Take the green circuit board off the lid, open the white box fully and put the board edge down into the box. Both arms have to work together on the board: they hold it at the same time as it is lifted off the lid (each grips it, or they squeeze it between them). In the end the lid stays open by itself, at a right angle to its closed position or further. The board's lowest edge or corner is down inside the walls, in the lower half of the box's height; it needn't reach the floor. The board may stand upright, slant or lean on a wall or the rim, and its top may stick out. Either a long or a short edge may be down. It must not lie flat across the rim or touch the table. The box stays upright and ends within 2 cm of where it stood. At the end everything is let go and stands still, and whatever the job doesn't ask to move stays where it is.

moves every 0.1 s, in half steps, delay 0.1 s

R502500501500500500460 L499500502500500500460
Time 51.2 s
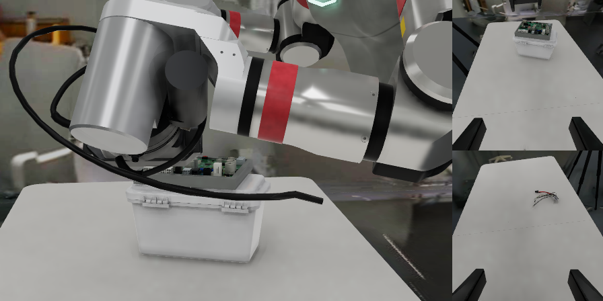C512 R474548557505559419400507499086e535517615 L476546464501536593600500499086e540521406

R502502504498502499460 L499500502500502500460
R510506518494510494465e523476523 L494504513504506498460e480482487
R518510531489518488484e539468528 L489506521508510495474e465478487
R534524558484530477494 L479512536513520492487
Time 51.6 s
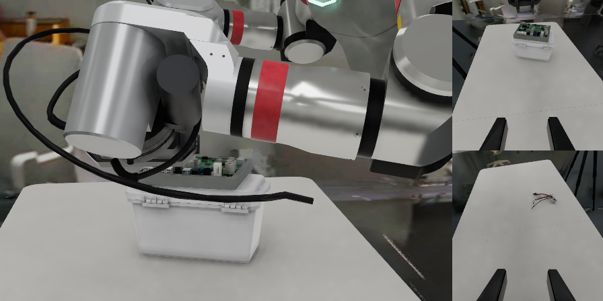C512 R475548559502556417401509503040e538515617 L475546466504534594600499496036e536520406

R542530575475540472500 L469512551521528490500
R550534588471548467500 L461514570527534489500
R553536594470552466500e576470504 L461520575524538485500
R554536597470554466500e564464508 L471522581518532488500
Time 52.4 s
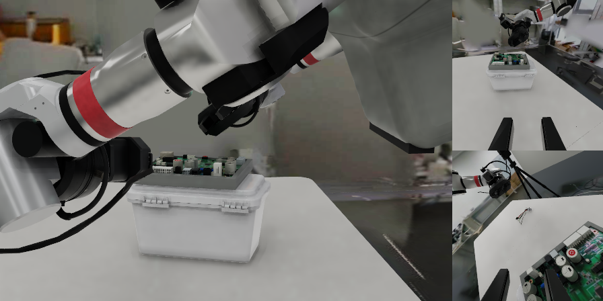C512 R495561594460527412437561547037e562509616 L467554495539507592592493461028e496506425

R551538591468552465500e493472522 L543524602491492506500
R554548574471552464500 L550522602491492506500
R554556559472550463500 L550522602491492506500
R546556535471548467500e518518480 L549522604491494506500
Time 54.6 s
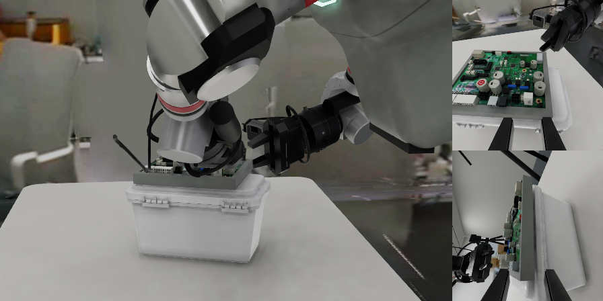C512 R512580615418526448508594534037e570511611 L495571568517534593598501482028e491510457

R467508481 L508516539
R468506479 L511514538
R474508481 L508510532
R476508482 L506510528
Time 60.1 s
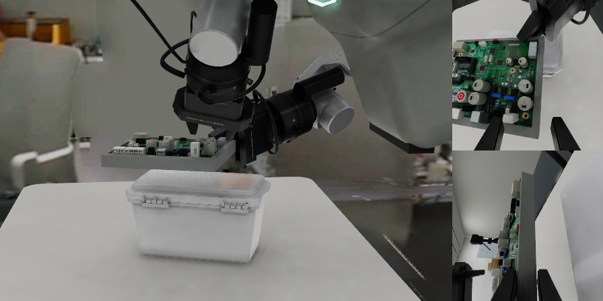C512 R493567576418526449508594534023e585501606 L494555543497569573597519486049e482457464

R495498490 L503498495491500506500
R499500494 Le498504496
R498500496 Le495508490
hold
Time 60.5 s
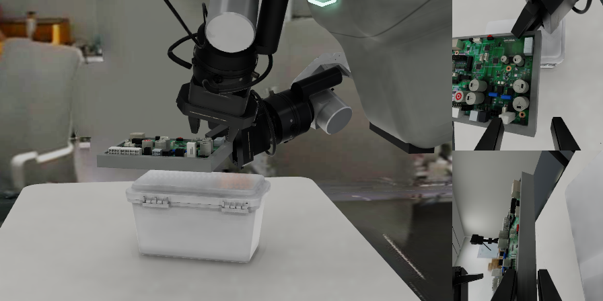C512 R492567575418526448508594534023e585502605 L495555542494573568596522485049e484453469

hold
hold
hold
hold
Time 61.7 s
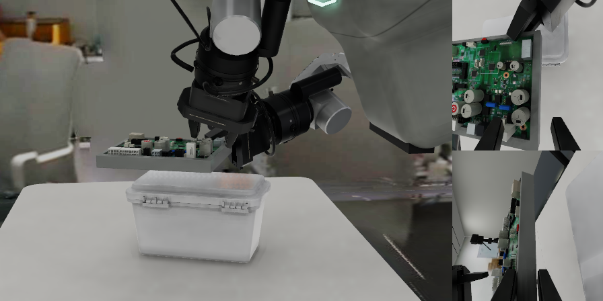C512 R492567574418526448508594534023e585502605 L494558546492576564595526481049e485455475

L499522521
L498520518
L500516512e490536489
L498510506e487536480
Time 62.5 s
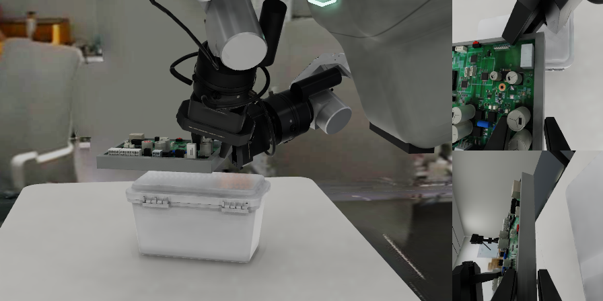C512 R492567574418526448508594534023e585502605 L494563550492576564595526481035e483464474

L500500500500502500466
L499500502500502500466
L500500500
L500500500
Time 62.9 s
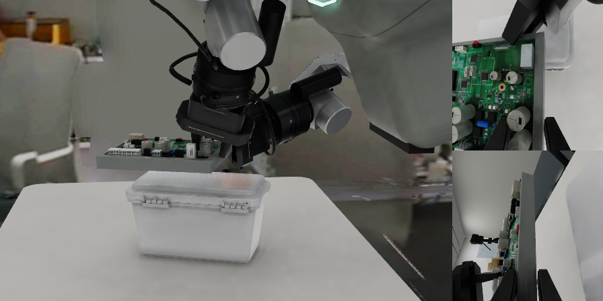C512 R492567574418526448508594534023e585502605 L494563550492576564595526481035e483464475

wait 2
R501500498500500500524
R501500498500500500524
R502502501500500500518
R502504504
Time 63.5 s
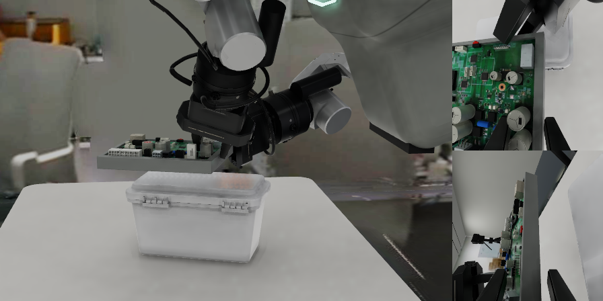C512 R492566574418525448507594533043e585502605 L494564550493576564595526480035e483464475

R501504503
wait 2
R503500502
R504500505
R515496517 L498496499
R523494527 L498494499e490524472
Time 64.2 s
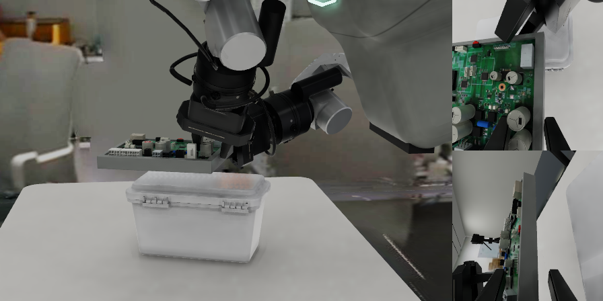C512 R493566575418525448507594533045e585501605 L494563550492576564595526481035e483464473

R531498532 L496482488506500499490e482530443
R535498535498502499500 L494472477510496495490
R547508538496512502511 L484458463517498497490
R557518540492518505511 L481448456522500495490
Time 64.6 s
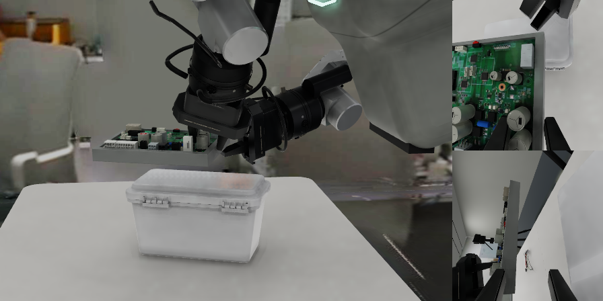C512 R499566582417524449507594532047e587499605 L492558547493573568595526482035e481467462

R563526539490522505505 L475450443530500491490e505530350
R563526539490522508500 L475454436534500489490e524546336
R563526539488522507500 L471464428537496488490
R563526539490524505500 L469464430538498489490
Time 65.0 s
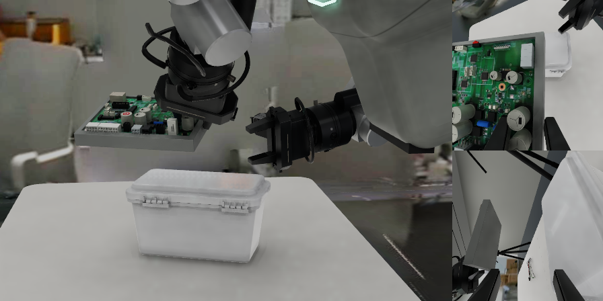C512 R512570590409516461507597524055e591502597 L486548535497556583596525487035e483472434

R563526539491524506500 L476474439531498489490
R561526538490522508500 L478480452523498494490
R551526528490520508500 L490490475515500495490
R540526519491520506500 L496496488507500497490
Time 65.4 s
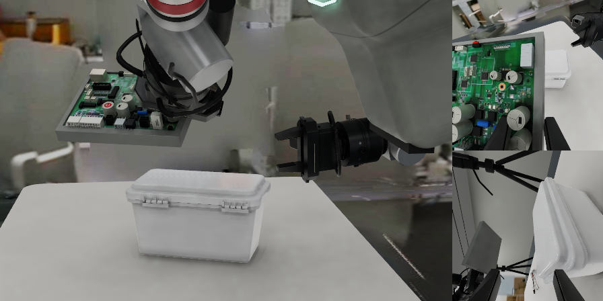C512 R525575598403509476505599516055e591509590 L482542524499538593597522492035e492479414

R517526497492518505500
R497526479492516505500
R488524471491514506500 L503500502
R489524469492514505500 L503500502
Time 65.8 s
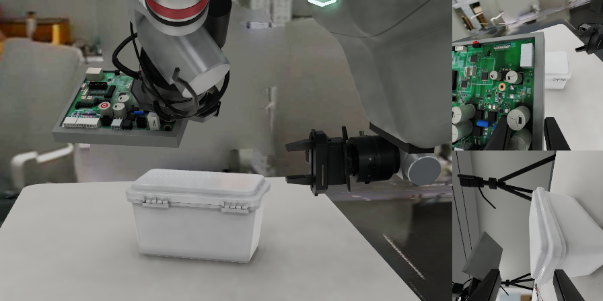C512 R528581596401504488503600509055e588517584 L481542523499536593597521493035e494479412

R488522471494512506500
R490522472494512506500
R492514483496508502500
R495506492e494504506
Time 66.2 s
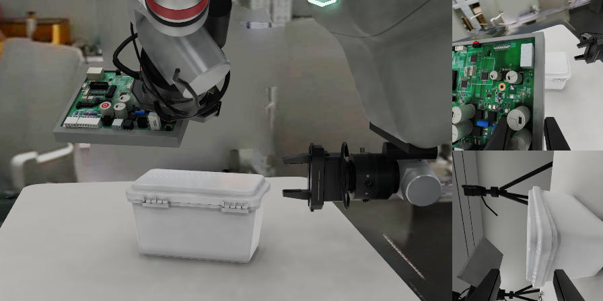C512 R526585591400501497501600505055e584522578 L481542523499536593597521492035e494479412

Re497500512
hold
hold
hold
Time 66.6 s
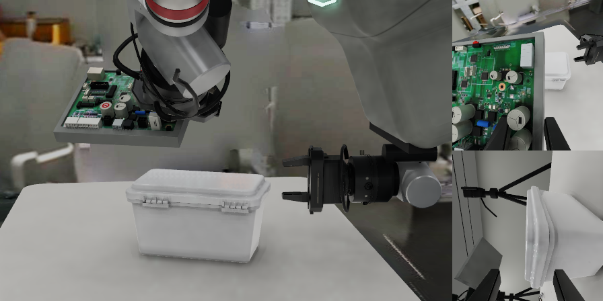C512 R526586590400501498501600504055e584522579 L481542523500536593597521492035e494480413

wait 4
R497500501
R494500501
R486502503
R481502504499502502500
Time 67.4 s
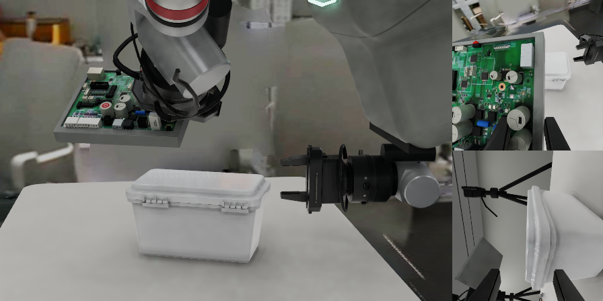C512 R524586590400501497501600504055e584522579 L481542523500536593597521492035e494480413

R478500505
R477500506e497498515
R484498506e502494516
R490498501
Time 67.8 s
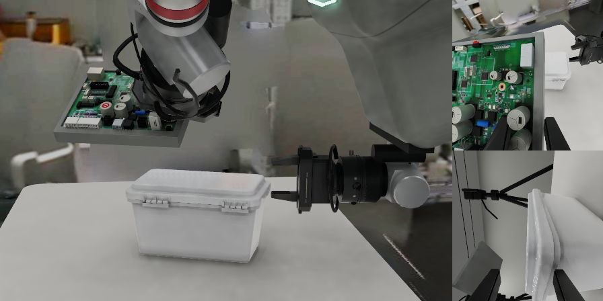C512 R520586592400500498500600504055e584522580 L481542523500536593597521492035e494480413

R495488497509500497500
R499480494518502495500
R502472494526500493500
R499468490533500490500e540452505
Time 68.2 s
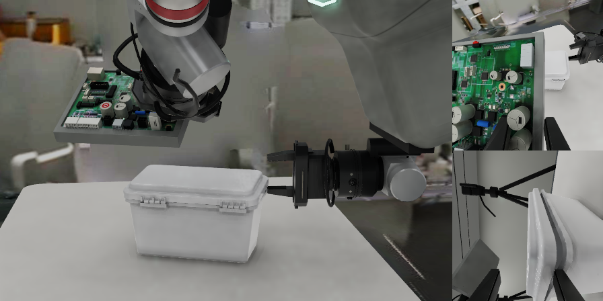C512 R518583591400502498502599513055e587518581 L481542523500536593597521492035e494480413

R494464487538496489500e542446508
R490464482540492486500
R485462478540488483500
R484462477538486482500
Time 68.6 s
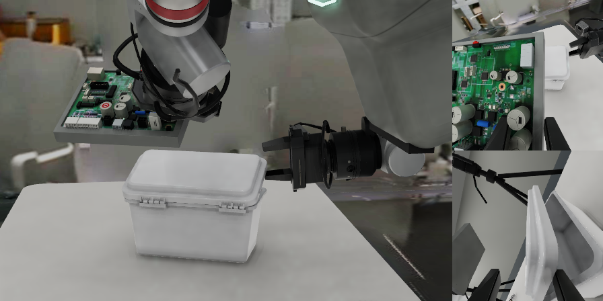C512 R516576587401513496510591541055e595507582 L481542523500536593597521492035e494480413

R486462477524484485500
R489462476509484487500e514442533
R491464470503484488500e509446537
R492466464502482487500
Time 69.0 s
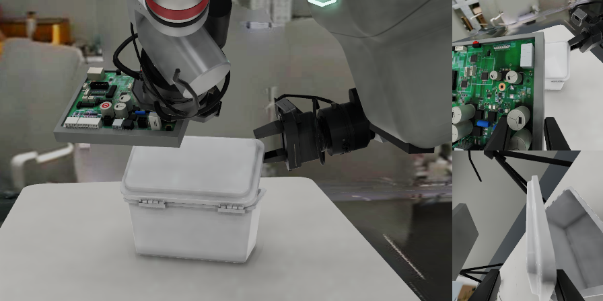C512 R513569582404524487513582556055e600496585 L481542523500536593597521492035e494480413

R491472463502482487500
R490476460502484487500
R490480457502484487500
R491482456502484487500
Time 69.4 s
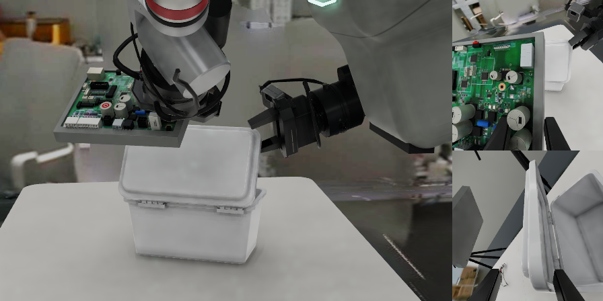C512 R511563574409533476514580558055e601488590 L481542523500536593597521492035e494480413

R491488456501488491500
R490492453502492494500
R490500453503496495500
R488502452
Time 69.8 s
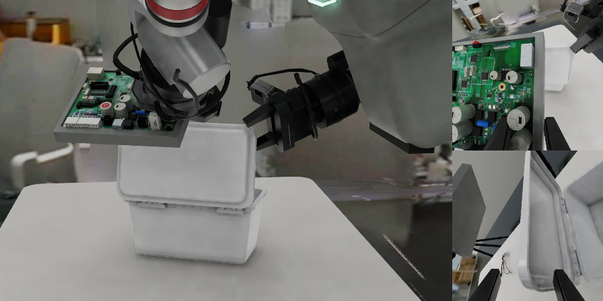C512 R509561564413540470514578561055e601485592 L481542523500536593597521492035e494480413

R490504460503502499500
R494504470
R513494499 L501498503
R532482524500498500500 L503498507
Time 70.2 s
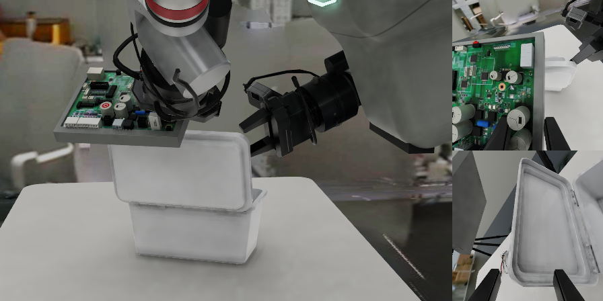C512 R507561557413540471515577562055e602487588 L481542523500536593597521492035e494480413

R544486560497492493500 L510492528
R546494583492486490500 L519486548
R517484583493482488490 L528476571
R491468573492480487490e445440584 L530474582
